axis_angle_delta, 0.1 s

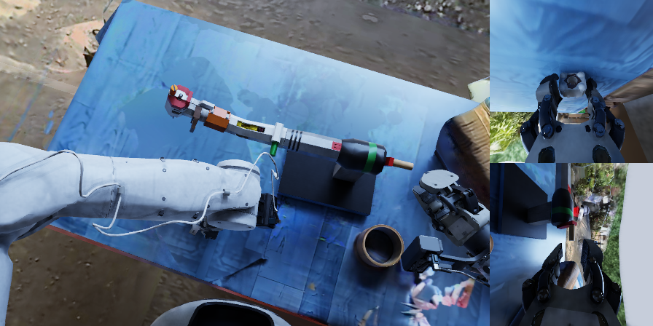R 458 -291 201, 70 65 -28, 39 -2 92, 35. L 363 87 18, -2 25 -97, -100 -8 0, 48. Camera 232 -15 857, 30 5 -95, 17 -98 0

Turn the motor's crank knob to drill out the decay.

right position: 0.0 0.0 0.0; rotation: -0.40 0.37 -0.84 0.1; gripper: 3.4
left position: -0.1 0.0 0.5; rotation: 0.38 0.59 -0.71 0.1; gripper: 0.2
